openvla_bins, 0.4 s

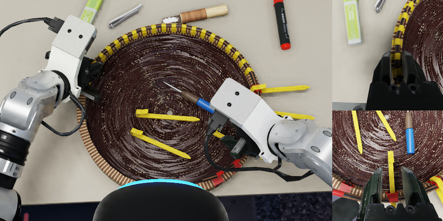R 103 36 835, -49 -4 87, 57 -77 29, 25. L -126 -81 909, 36 -36 86, 88 44 -19, 14. Camera 864, -1 -36 -93

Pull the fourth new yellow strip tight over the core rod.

155 141 115 150 101 149 79 128 128 128 128 128 128 0
